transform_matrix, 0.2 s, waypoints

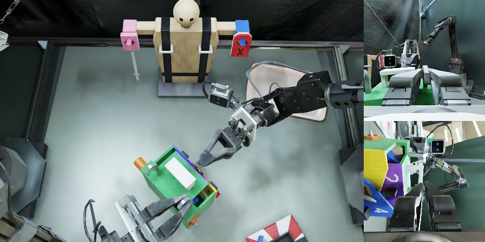R -5 -10 215, -59 81 -1, -2 1 100, 0. L -76 19 206, 55 -77 31, -81 -58 1, 8. Camera -176 27 808, 40 0 -92, 2 -100 0
right matrix: -0.807 -0.016 -0.590 -0.005 -0.590 0.007 0.807 -0.010 -0.009 1.000 -0.015 0.215; gripper: 0.000
left matrix: -0.176 -0.815 0.552 -0.076 0.260 -0.580 -0.772 0.019 0.949 0.008 0.314 0.206; gripper: 0.008

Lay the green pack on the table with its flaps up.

right matrix: -0.814 -0.005 -0.581 -0.002 -0.581 0.005 0.814 -0.014 -0.001 1.000 -0.007 0.219
left matrix: -0.172 -0.818 0.549 -0.079 0.260 -0.575 -0.776 0.019 0.950 0.009 0.311 0.206; gripper: 0.000
